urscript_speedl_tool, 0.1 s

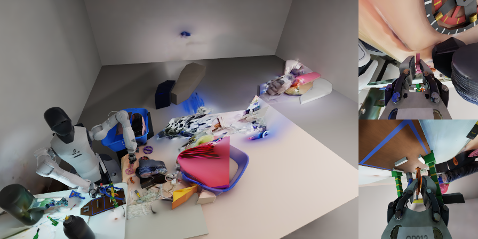R -624 1531 856, 63 76 17, 4 -26 97, 7. L -503 1587 1234, -5 99 -16, 96 0 -28, 10. Camera 1658, 0 62 78, 100 0 0

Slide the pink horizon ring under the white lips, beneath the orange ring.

speedl(in_tool([-0.003, -0.012, 0.004, 0.16, -0.05, -0.10]), a=5) # right
rq_move(255) # right
speedl(in_tool([0.000, 0.000, 0.000, 0.00, 0.00, 0.00]), a=5) # left
rq_move(255) # left
